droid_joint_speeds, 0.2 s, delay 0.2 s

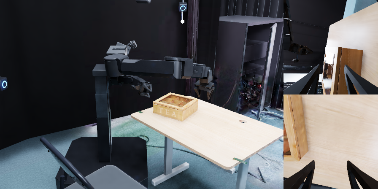R joints -96 34 107 -78 -96 10 68, 647 -161 182, 9 13 -99, 80 -60 -1, 59. L joints -22 -39 -20 137 -57 -22 20, 317 74 117, 44 -88 -18, -27 6 -96, 45. Torso joints 180. Base. Camera 256 -1772 785, 0 94 -34, 100 0 0

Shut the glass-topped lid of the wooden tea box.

done
